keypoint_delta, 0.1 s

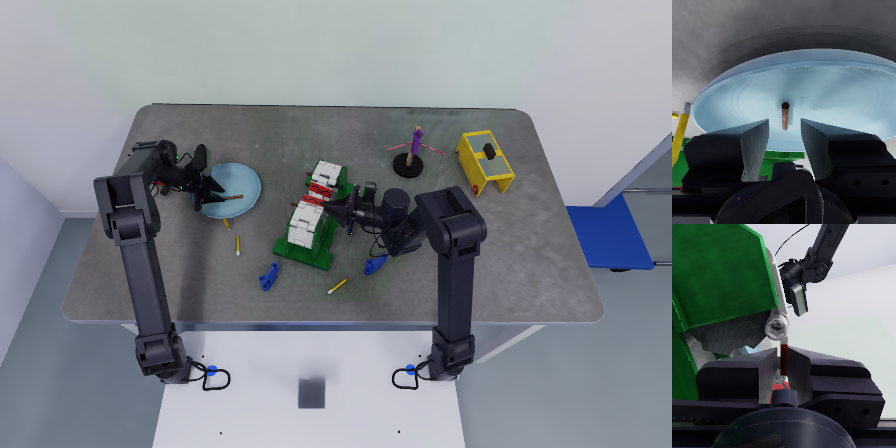R -13 803 547, -97 -1 26, 7 -97 22, 6. L -313 896 640, 67 73 12, -19 0 98, 27. Camera 928, 2 85 52, 100 -2 0

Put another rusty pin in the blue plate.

R500500500501494501500505498 L511450483506488513504497504
